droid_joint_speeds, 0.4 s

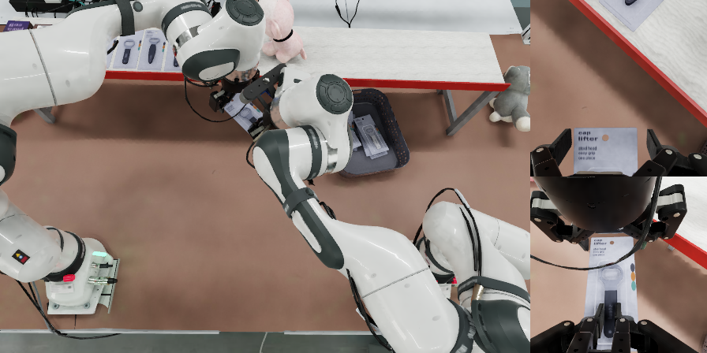R joints -25 -62 71 -130 70 123 -25, 304 -23 337, 39 35 -85, 68 -74 0, 17. L joints -35 12 -24 -98 18 107 -105, 388 49 318, 16 13 -98, 67 -74 2, 89. Camera -165 -25 1075, 40 -2 -92, 0 -100 2

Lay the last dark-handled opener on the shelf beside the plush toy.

[0.00, 0.00, 0.00, 0.00, 0.00, 0.00, 0.00, 1.00, 0.00, -0.01, -0.01, -0.01, 0.01, 0.01, -0.01, 0.45]
